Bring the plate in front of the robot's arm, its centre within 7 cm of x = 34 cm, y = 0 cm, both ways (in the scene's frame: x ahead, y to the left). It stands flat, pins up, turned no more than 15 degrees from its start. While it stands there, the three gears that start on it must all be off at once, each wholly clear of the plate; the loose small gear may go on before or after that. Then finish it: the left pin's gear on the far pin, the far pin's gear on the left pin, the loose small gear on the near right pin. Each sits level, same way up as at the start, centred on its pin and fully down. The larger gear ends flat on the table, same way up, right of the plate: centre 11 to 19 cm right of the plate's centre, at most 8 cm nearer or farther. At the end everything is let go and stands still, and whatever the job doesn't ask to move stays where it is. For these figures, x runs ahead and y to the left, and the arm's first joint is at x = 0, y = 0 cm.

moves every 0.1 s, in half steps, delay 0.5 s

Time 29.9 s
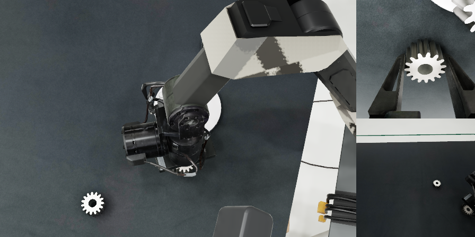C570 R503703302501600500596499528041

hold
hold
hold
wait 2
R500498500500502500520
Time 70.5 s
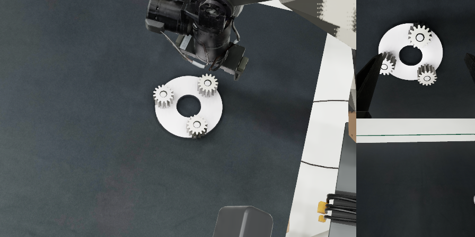C570 R516680343506599513590500456093

done
